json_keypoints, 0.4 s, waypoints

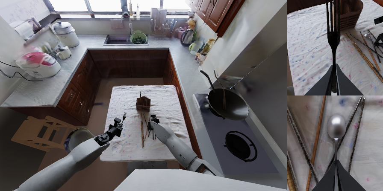R 441 -38 20, 17 0 -98, 1 -100 0, 4. L 410 235 178, 69 -32 -65, -43 -90 0, 7. Base. Head 0 55. Camera 161 58 963, 57 -1 -82, 0 -100 1
{"right": {"points": [420.4, -38.0, 138.6, 441.3, -25.7, 20.5, 441.5, -49.9, 20.5]}, "left": {"points": [327.6, 274.2, 255.8, 404.2, 223.1, 177.7, 415.7, 247.3, 177.8]}, "base": [0.0, 0.0, 0.000], "head": [0.000, 0.959]}

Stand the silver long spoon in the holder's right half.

{"right": {"points": [407.4, -29.0, 205.0, 464.2, -19.1, 99.3, 464.2, -39.1, 99.4]}, "left": {"points": [327.7, 274.2, 255.9, 405.7, 226.3, 177.7, 414.3, 244.4, 177.8]}}
